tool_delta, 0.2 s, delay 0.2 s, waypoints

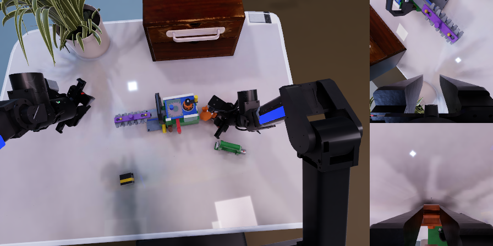R 105 745 262, -50 79 34, -56 0 -83, 25. L -299 551 242, 21 82 54, -59 55 -59, 30. Camera 759, -2 95 30, 100 2 0

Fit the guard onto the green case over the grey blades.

R486504467501501499487 L547569511484529481499
